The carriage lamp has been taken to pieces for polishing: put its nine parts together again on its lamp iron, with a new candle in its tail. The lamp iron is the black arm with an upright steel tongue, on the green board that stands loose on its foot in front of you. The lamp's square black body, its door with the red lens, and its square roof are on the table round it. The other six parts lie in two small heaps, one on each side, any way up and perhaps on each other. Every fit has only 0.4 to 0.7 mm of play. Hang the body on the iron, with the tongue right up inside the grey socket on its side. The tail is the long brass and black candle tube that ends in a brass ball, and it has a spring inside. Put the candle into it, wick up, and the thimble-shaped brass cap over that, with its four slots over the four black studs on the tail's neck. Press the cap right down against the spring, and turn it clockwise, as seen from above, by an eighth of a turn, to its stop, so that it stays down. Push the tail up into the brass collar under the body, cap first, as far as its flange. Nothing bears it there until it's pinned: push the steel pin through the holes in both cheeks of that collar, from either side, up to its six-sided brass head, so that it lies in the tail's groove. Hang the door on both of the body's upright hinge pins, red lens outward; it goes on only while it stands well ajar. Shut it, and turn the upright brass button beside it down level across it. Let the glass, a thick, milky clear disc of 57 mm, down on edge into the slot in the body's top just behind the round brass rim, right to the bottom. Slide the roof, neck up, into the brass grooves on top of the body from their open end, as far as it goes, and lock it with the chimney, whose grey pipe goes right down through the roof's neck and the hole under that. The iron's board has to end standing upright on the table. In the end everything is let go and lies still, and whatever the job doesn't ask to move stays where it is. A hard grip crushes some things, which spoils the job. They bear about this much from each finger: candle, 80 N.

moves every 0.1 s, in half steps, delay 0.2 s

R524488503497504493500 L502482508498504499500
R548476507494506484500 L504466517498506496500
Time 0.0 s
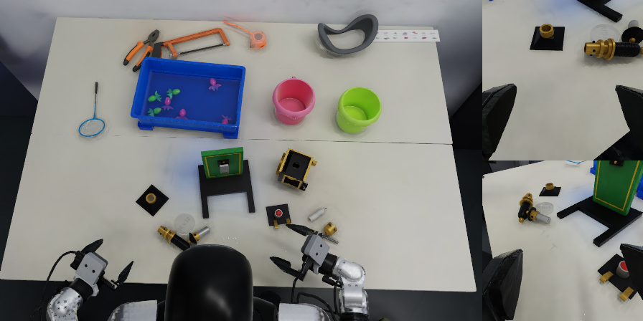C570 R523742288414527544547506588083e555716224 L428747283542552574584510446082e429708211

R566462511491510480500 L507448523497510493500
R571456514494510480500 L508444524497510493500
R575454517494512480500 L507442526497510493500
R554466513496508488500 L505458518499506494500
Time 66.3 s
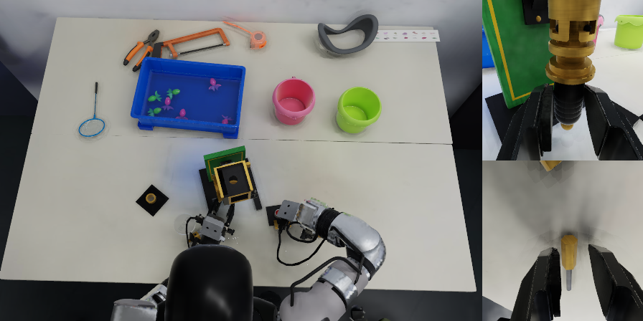C570 R549767299516599494541499591029e557692278 L493752318535501594594501465024e450730247

R500504493
R500504493498498499471
R500504493498498499471
R499504494498500499485
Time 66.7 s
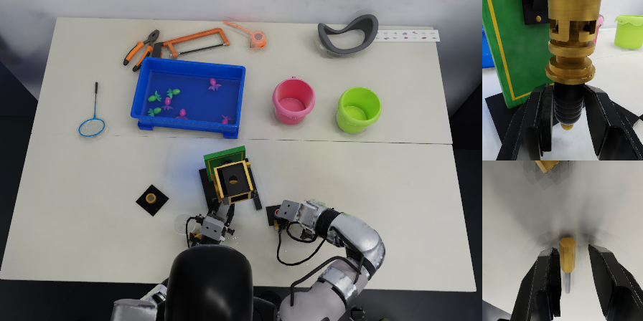C570 R549768300516599494541499591022e557693278 L493752318535501594594501465024e450730247

R499504494497500501487
R499502494497500501487
R499504494497500501487
R500480496 L503494495
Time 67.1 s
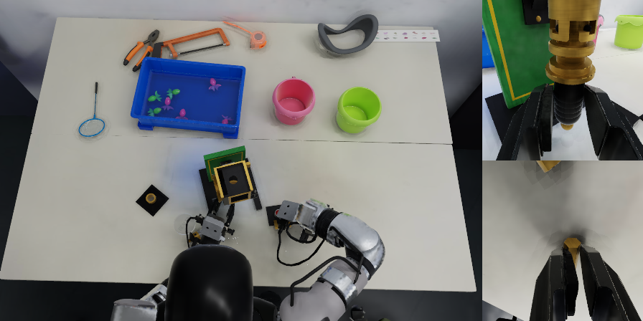C570 R549768300516598494541499591014e557692278 L493752318535501594594501465024e450730247

R500458496 L508488491497500501490
R496446500501510510490 L507490493
R490446508503520521490 L505492496
R484454511504528531490 L504494498
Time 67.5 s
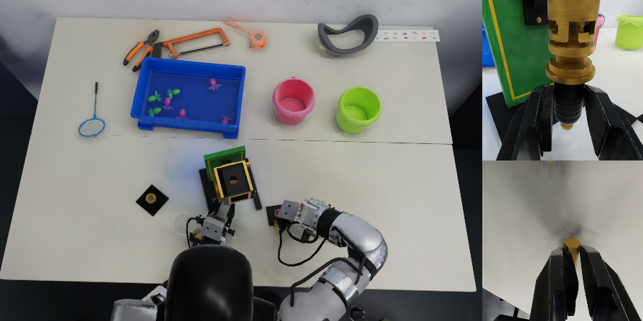C570 R550764299516598493541500591014e558690277 L493752318534503594594500466024e450730246

R478458517506528535490
R477460518507530538490
R478462519507532538490
R480462520507532538490
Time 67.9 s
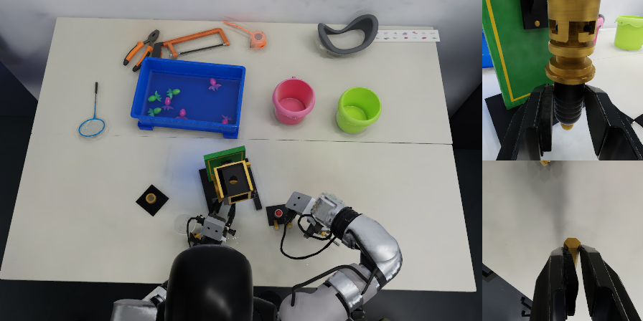C570 R549757299500600492555506583014e563685273 L494751318534503594594500466024e450730245

R480462520508532536490
R481460523508532536490
R481460523507534538490
R482458524507534538490
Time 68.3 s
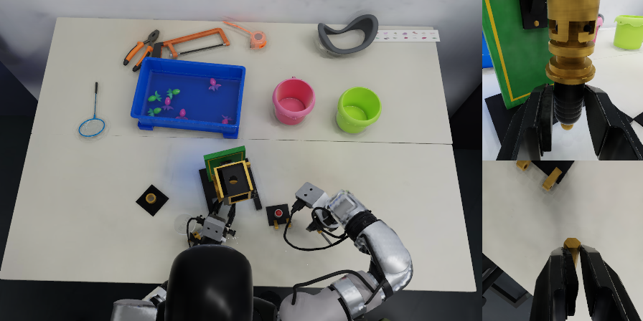C570 R547752301479598497568517572014e566683269 L494751318534503594594501466024e449730245

R483458523508534536490
R483456523508532536490
R482456524508532536490
R484454525510534537490
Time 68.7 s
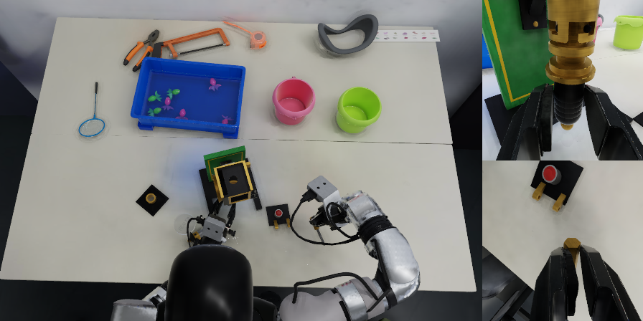C570 R545747302460592504576530558014e568681265 L494751317534503594594501466024e449730245

R484454525509534539490
R484452525509534539490
R486452526510534537490
R487450527510536537490
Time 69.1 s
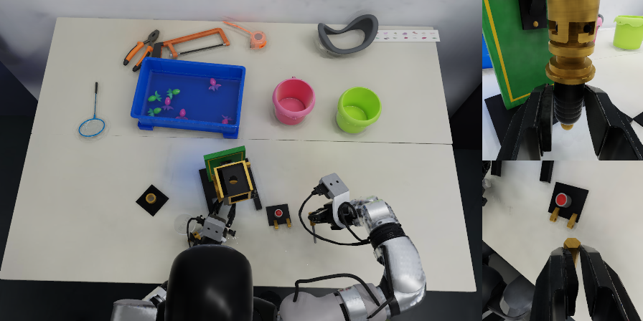C570 R543742304445582515578545543014e569680261 L494751317534503594594501466024e449730245

R487450527510536537490
R486452526510534537490
R486454526511532535490
R481458526514532537490
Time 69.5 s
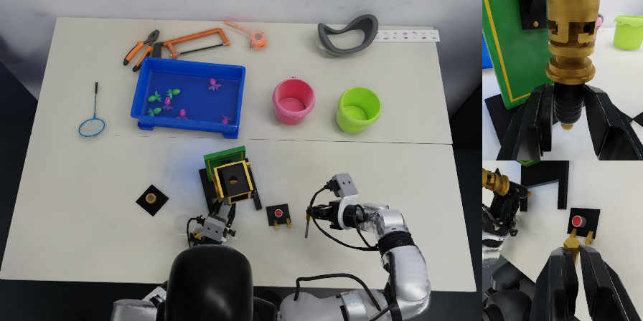C570 R541736306434569529575560528014e570679257 L494751317534503594594501466024e449730245

R481456530519530538490
R478436545530528538490
R477424559539526536490
R479444544535524534490
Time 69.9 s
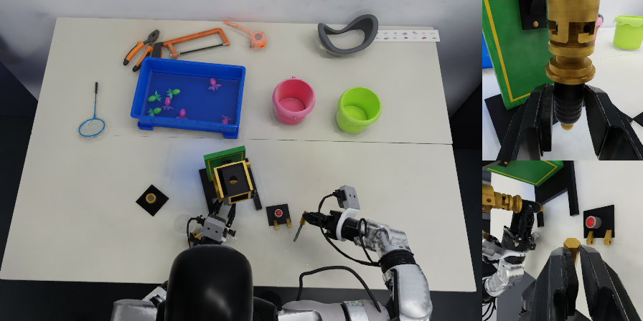C570 R538738304428555542565575512014e572686250 L494751317534503594594501466024e449730245

R480462532532522535490
R480472528531522534490
R478478524528520534490e470576472
R478484519526520533490e461582473
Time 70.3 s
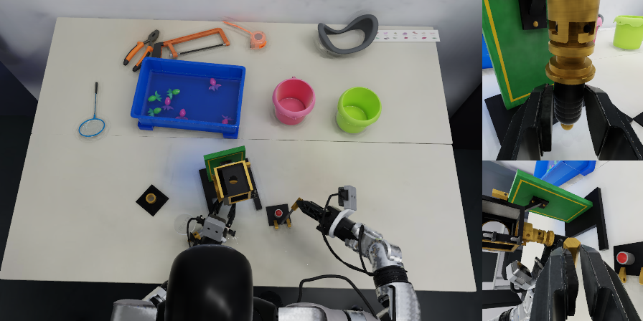C570 R534732310426530561549586517013e570698243 L494751317534503594594501466024e449730245

R482486517527520532490
R489488514524520529490
R486488515525522532490
R482494510524520534490e442558487
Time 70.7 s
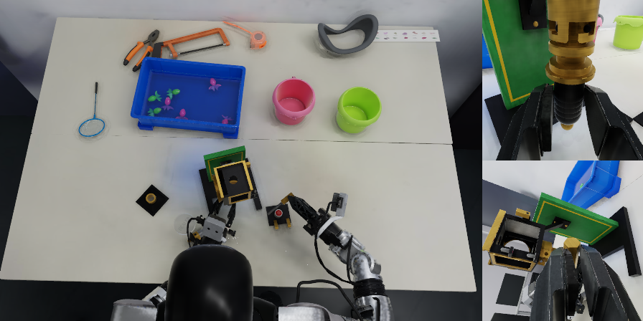C570 R529732313431504572531592524013e563712239 L494751317534503594594501466024e449730245

R480496509524520534490e437556491
R483496508523520531490
R485492512524520529490
R480494509523520531490
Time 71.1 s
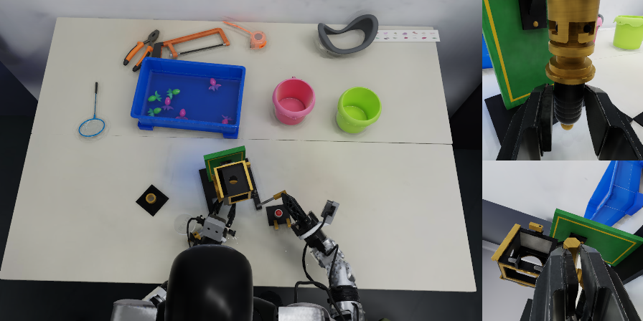C570 R525732315443481580514593533013e553722237 L494751317534503594594501466024e449730245

R479496508522518533490
R478496505521518530490
R481498504521516527490
R486498500513510517490
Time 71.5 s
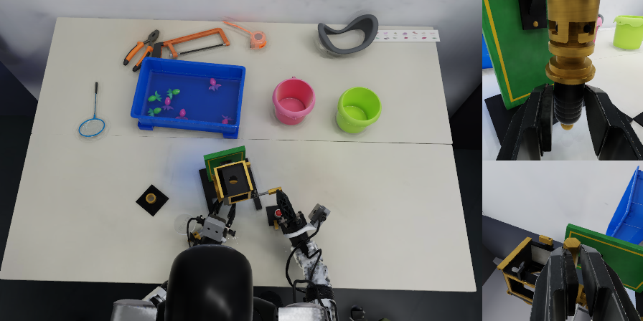C570 R521732317460460583500590544013e543728239 L494751317534503594594501466024e449730245

R485496498509504508490
R482492495507500504490
R476492497505498503490
R475492498505498503490
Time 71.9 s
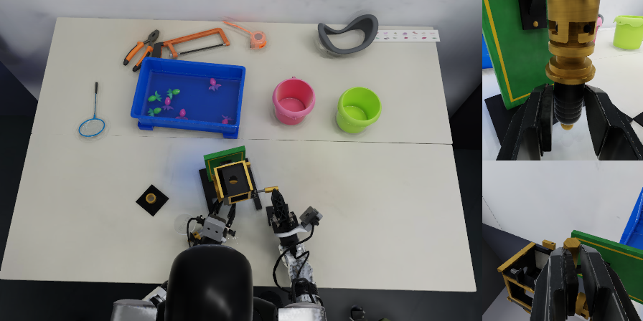C570 R519733318471452582495587549013e537730241 L494751317534503594594501466024e449730245

R478490498505498503490
R481490497505498503490
R482490495505494503490
R483490497503494502490
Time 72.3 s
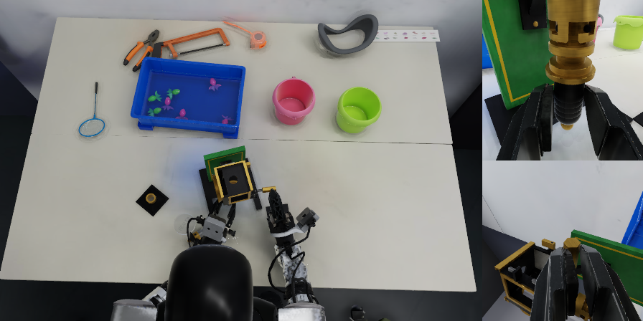C570 R518733318474451583496586550013e535730241 L494751317534503594594501466024e449730245

R483490497503494502490
R482490498503494502490
R482490498503494502490
R485492498503494502490
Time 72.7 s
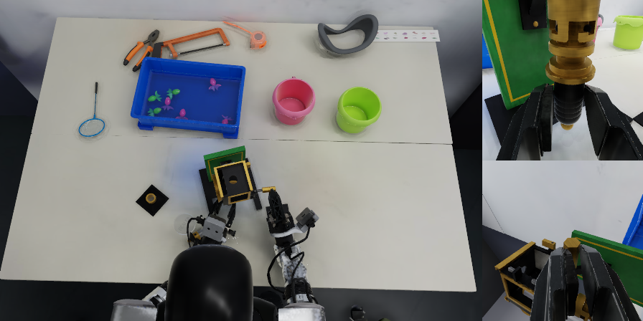C570 R518733318474450583496586551013e535730241 L494751317534503594594501466024e449730245

R489492498
R494494498
R498496499
hold
